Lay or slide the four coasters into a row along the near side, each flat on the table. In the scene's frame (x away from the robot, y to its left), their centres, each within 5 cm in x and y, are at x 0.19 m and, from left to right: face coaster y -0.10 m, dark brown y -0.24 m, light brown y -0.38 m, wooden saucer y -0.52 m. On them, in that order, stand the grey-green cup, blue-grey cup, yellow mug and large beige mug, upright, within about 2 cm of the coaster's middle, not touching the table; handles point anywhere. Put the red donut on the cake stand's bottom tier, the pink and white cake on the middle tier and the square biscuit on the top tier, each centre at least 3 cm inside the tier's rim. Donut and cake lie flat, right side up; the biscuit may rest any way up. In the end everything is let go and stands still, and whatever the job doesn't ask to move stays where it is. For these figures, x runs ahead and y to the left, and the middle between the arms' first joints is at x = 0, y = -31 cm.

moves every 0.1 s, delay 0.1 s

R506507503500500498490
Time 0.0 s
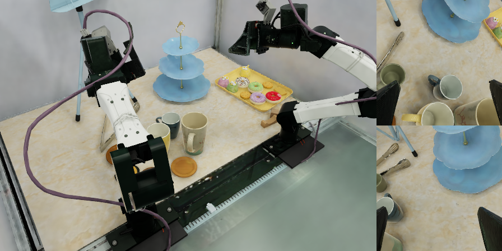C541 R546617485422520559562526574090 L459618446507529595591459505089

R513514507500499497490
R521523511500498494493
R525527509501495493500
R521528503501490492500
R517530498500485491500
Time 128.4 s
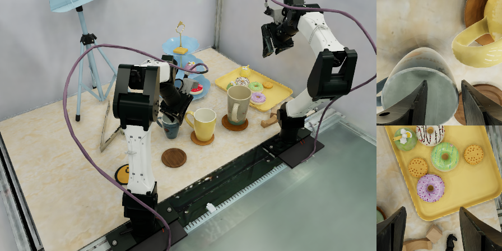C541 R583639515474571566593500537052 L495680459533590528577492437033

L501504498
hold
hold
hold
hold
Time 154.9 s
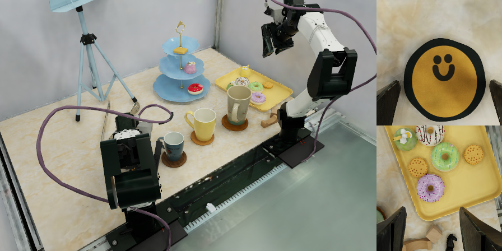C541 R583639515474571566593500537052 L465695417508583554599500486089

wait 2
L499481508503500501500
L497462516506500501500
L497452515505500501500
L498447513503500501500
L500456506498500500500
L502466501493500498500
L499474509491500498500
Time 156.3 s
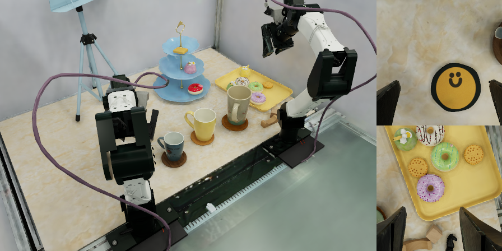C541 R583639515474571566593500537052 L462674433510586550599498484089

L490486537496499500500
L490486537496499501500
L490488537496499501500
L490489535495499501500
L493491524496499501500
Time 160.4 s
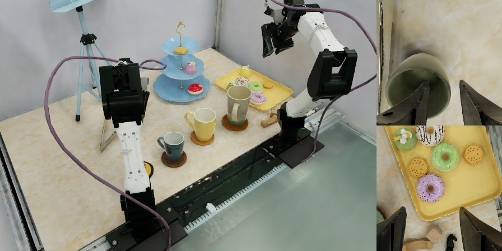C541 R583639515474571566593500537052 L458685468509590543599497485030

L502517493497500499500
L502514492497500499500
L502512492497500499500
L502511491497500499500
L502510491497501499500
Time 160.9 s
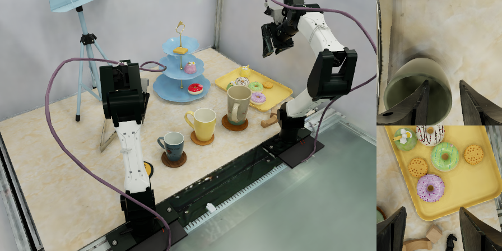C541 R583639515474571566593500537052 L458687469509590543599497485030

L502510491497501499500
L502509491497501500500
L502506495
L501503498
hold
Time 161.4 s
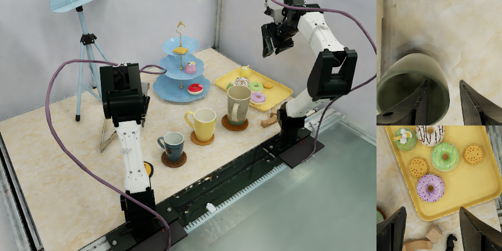C541 R583639515474571566593500537052 L458689466509591540599496486030

hold
hold
L500500500500500500470
L500500500500500500470
L499500500500500500482
L500499500500500500491
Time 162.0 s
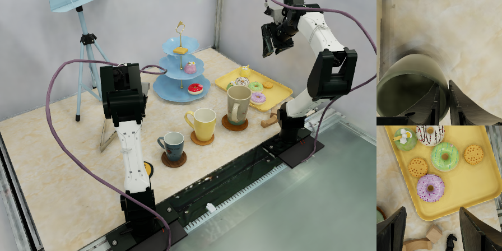C541 R583639515474571566593500537052 L458689466509591540599496485009

L500500500500500500491
L500500500500500500491
L498482508503500500491
L497464516506500501491
L497465513505500501491
L498468509504500501491
L500479500501500500491
L501484493499500500491
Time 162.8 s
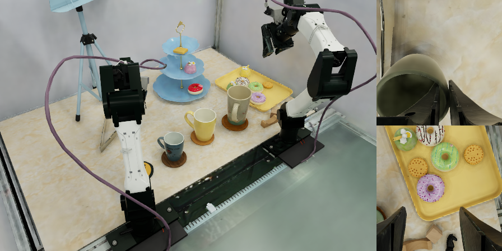C541 R583639515474571566593500537052 L458685469509590542599497485009

L501483493499500500491
L500482496
L500482499
L499481502503500500491
L499480503504500501491
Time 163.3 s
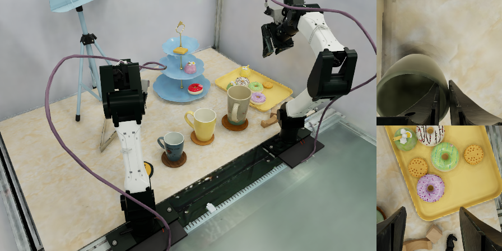C541 R583639515474571566593500537052 L458686465510592537599495485009

L499480503504500501491
L499480504504500501491
L499480504504500501491
L499481506505500501491
L499486505504500501491
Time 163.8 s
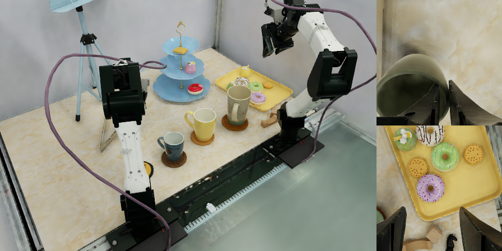C541 R583639515474571566593500537052 L458683465510592538599495485009

L499495503
L500502501
L500505500
L500505500
L500505500
L500505500
L500504500
L500504500
L500504500
L500504500
L500504500
L500503500
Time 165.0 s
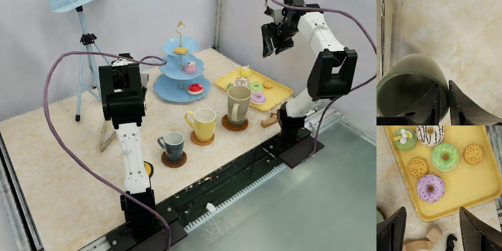C541 R583639515474571566593500537052 L458680466509591540599496485009

hold
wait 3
L503500490
L506500481
L510500467
L513496457
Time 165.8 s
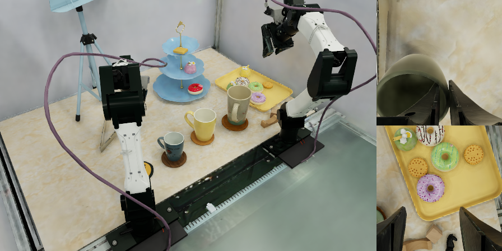C541 R583639515474571566593500537052 L459683464510592538599496485009

L513490455503499500491
L512489458505499500491
L512493459504498500491
L513497457503498499491
L514500456
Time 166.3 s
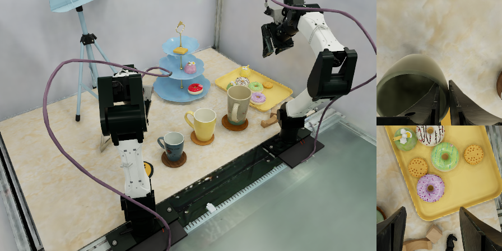C541 R583639515474571566593500537052 L464681447510592539599496483009

L514500455
L514501456
L514503455
L513506455
L511508457498497499491
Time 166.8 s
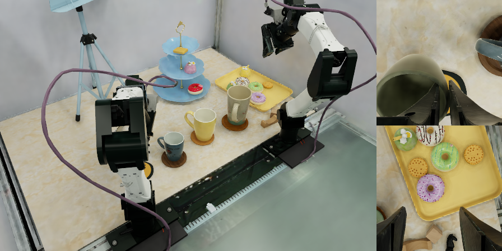C541 R583639515474571566593500537052 L470679431511590542598497482009

L508509464497497499491
L507513470497497499491
L506517474496497499491
L504517477496497499491
L502516484497497499491
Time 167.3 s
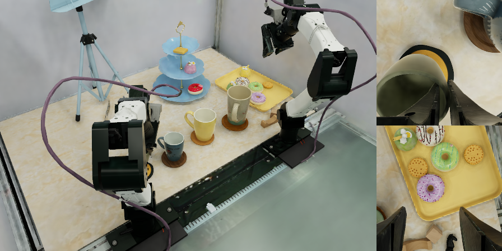C541 R583639515474571566593500537052 L473681421511590542598497482009

L501515489498497499491
L501516492
L500516495
L500513497
L500513497
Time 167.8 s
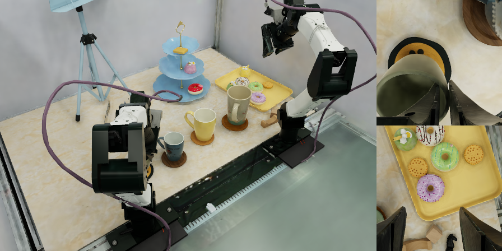C541 R583639515474571566593500537052 L473685419511591540598496483009

L500515497
L500514496
L500512496
L500509497
L500509497
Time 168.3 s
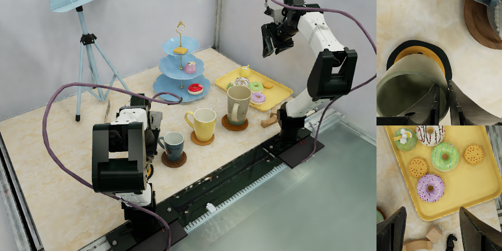C541 R583639515474571566593500537052 L473686419511591541598496483009

L500509496
L500509495
L500508495
L500504497
hold
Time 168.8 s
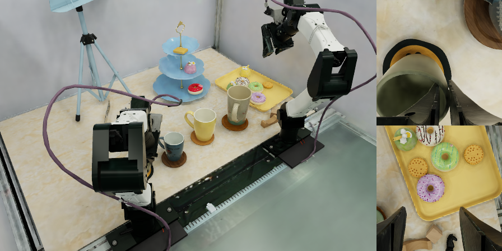C541 R583639515474571566593500537052 L473688418511591540599496484009

hold
hold
hold
hold
L500500499500500500517
L500500499500500500517
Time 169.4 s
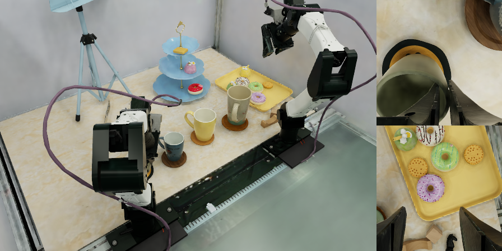C541 R583639515474571566593500537052 L473688418510591541599495485009

L500500499500500500516
hold
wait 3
L500482506503500500500
L499464514506500501500
L499457511505500501500
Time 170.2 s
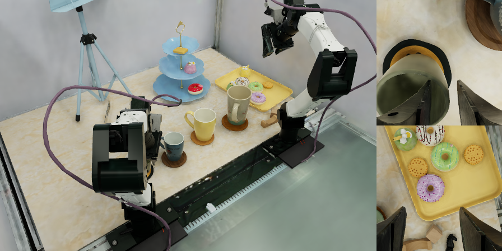C541 R583639515474571566593500537052 L473688418510591541599496485025

L500456507503500500500
L498462495500498500500
L496466486497496499500
L486461482501489500500
L478456480504484500500
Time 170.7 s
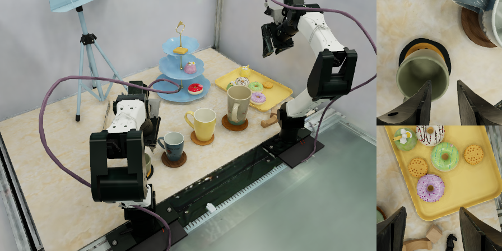C541 R583639515474571566593500537052 L473675421509588546599497486025

L470454478507478501500
L467453477507477501500
L469457478506478501500
L471460480506480501500
L475466482505483502500
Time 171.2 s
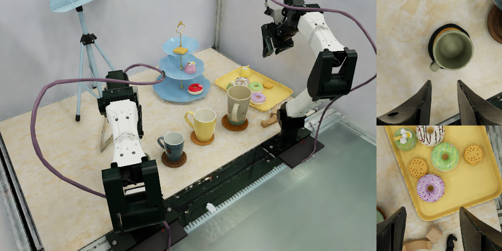C541 R583639515474571566593500537052 L461657414494582557599498513025

L478468484505485502500
L482471487504488502500
L484473490504489502500
L488478493503492501500
L491482494502494501500
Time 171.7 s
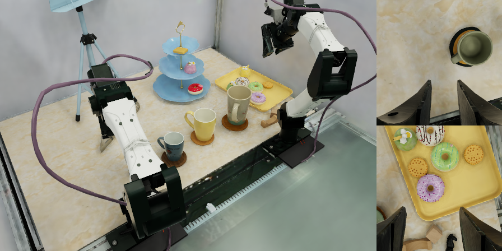C541 R583639515474571566593500537052 L452648408480578559595500532025

L494486496502497501500
L497489498
L499491500
L499491501
L499491501
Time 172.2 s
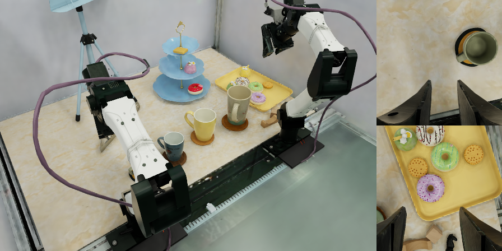C541 R583639515474571566593500537052 L450646407477578558593500537025

L499492502
L500495501
hold
hold
hold
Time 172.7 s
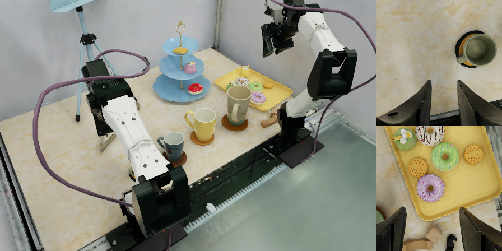C541 R583639515474571566593500537052 L450643407476577560593500537025

hold
hold
hold
hold
hold
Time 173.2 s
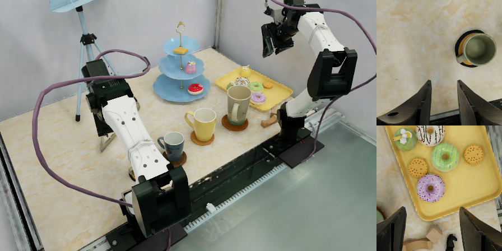C541 R583639515474571566593500537052 L450643407477577560593500536025

hold
hold
hold
hold
hold
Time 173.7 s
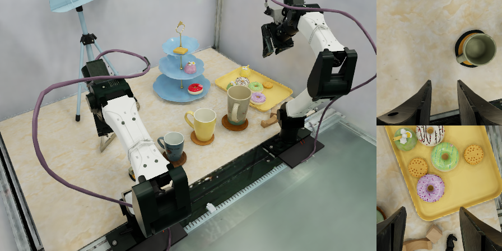C541 R583639515474571566593500537052 L450643407477577560593500536025

hold
hold
hold
hold
hold
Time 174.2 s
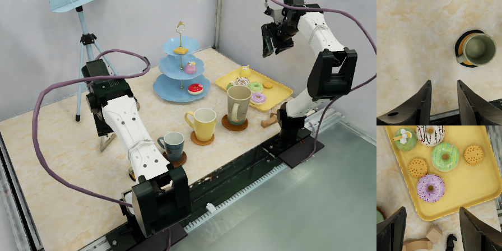C541 R583639515474571566593500537052 L450643407477577560593500536025

done
